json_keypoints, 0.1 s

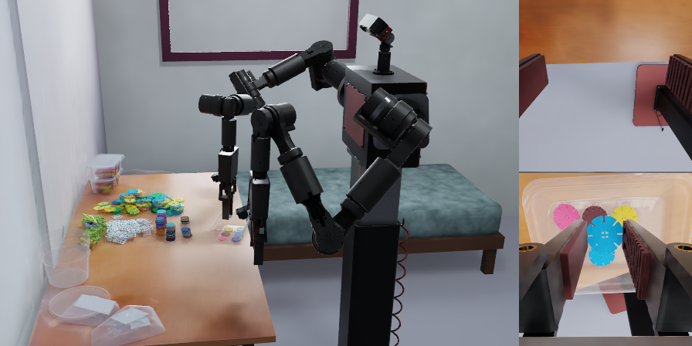R 435 24 77, 4 -1 -100, -34 -94 0, 28. L 383 458 146, 4 -1 -100, 0 -100 1, 86. Camera 514 1776 855, -10 -93 -34, -99 11 0
{"right": {"points": [431.2, 25.7, 196.7, 443.5, 46.8, 76.8, 427.4, 1.9, 76.7]}, "left": {"points": [378.5, 459.9, 266.1, 382.7, 405.3, 146.9, 383.1, 510.9, 145.4]}}

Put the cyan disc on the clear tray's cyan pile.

{"right": {"points": [404.5, 37.6, 197.7, 413.8, 60.0, 77.9, 401.7, 14.9, 77.6]}, "left": {"points": [378.6, 460.0, 265.9, 382.7, 405.4, 146.7, 383.0, 511.0, 145.2]}}
